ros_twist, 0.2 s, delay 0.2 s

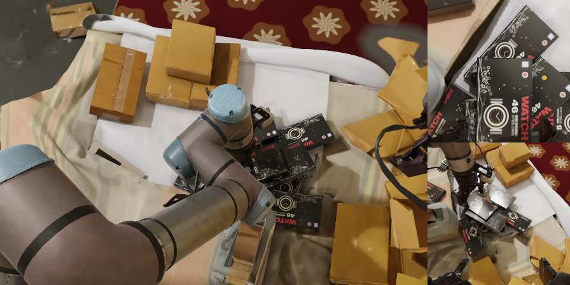R 510 -355 403, 19 33 -93, 87 -50 0, 87. L 542 -72 114, -3 -16 -99, 91 39 -9, 87. Camera 119 -44 1271, 38 4 -92, 11 -99 0

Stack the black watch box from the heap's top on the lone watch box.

right_twist: {linear: {x: 0.000, y: 0.000, z: 0.000}, angular: {x: 0.00, y: 0.00, z: 0.00}}
right_gripper: {position: 0.088}
left_twist: {linear: {x: 0.000, y: 0.000, z: -0.005}, angular: {x: 0.00, y: 0.01, z: 0.00}}
left_gripper: {position: 0.088}
